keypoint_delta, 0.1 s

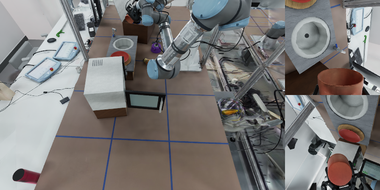R -48 585 1310, -50 30 -81, 82 46 -34, 87. L -98 623 1226, -47 69 54, -73 -66 20, 73. Camera 1014, 0 82 58, 100 0 0

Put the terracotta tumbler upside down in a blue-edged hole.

R500500500 L498497501529523494471472511
